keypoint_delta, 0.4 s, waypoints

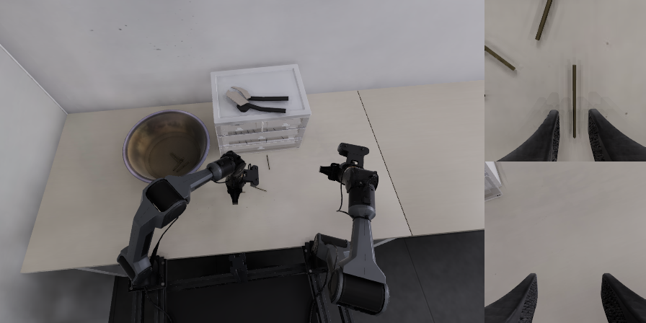R 313 791 365, 14 86 49, 97 -2 -25, 50. L -45 958 372, -1 100 -1, 4 -1 -100, 22. Camera 988, -2 89 46, 100 2 0

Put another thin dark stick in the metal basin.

R500500500496500501505500499 L498523499497499494497500503
